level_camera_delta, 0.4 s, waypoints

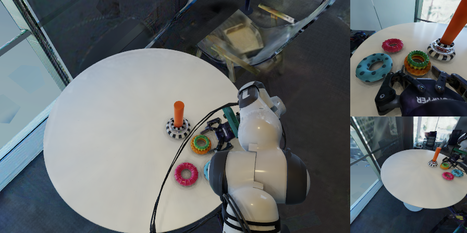R 127 1005 460, -83 50 -26, -30 -1 95, 88. Camera 1013, 0 86 51, 100 0 0

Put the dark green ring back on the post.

R492464495499500500500
